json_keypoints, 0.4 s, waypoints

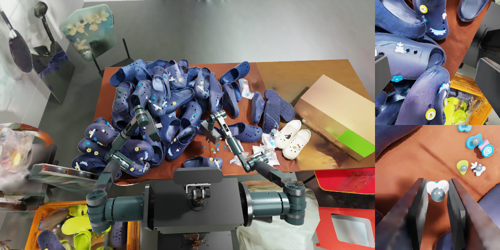R 523 -124 95, 0 0 -100, -80 -60 0, 16. L 441 206 351, 6 -15 -99, -93 -37 0, 78. Camera -170 33 1459, 52 -1 -86, -3 -100 -1
{"right": {"points": [522.8, -123.7, 215.2, 537.7, -112.9, 95.3, 508.7, -134.8, 95.2]}, "left": {"points": [433.7, 224.1, 469.3, 395.4, 188.2, 350.7, 486.7, 224.1, 351.0]}}

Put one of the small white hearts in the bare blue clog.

{"right": {"points": [576.1, -214.2, 235.1, 580.3, -204.8, 115.1, 571.6, -222.8, 115.0]}, "left": {"points": [433.9, 224.0, 469.1, 395.4, 188.3, 350.6, 486.8, 223.9, 350.7]}}
